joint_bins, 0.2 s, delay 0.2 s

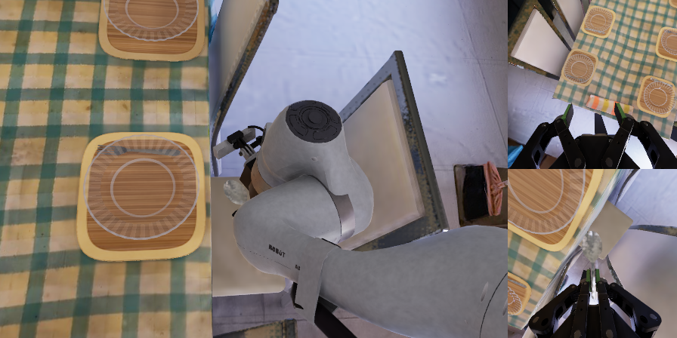R joints -15 27 15 -113 -6 139 -13, 612 -374 83, 0 6 -100, 29 -95 -6, 11. L joints 5 -63 7 -161 2 126 9, 348 446 392, 48 0 -88, 1 -100 1, 87. Camera 427 -166 859, 32 -28 -91, -39 -91 15

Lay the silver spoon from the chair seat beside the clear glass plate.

133 130 132 130 124 127 120 0 128 128 128 128 128 128 128 254
